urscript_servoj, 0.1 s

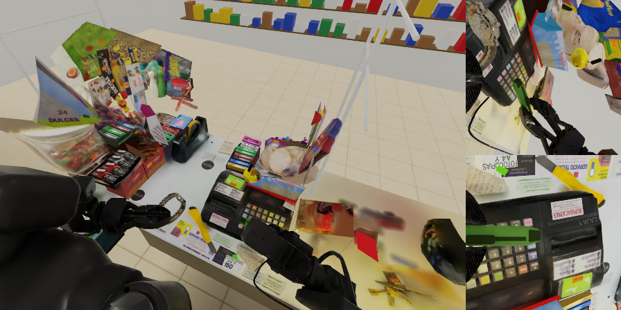R joints 70 -29 -86 -150 -26 13 67, 240 -380 135, 57 36 -74, 81 -38 44, 22. L joints -49 60 -79 -157 63 15 21, 224 -106 154, 29 -95 -15, -95 -30 10, 5. Camera -29 -353 691, 69 16 -70, 23 -97 0
servoj([1.2133, -0.5092, -1.4959, -2.6167, -0.4465, 0.2251, 1.1694]) # right
rq_move(202) # right
servoj([-0.8554, 1.0514, -1.3739, -2.7364, 1.1004, 0.2600, 0.3630]) # left
rq_move(244) # left

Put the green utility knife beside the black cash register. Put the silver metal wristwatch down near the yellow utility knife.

servoj([1.2428, -0.3801, -1.7203, -2.5343, -0.4359, 0.3676, 1.3171]) # right
rq_move(255) # right
rq_move(255) # left
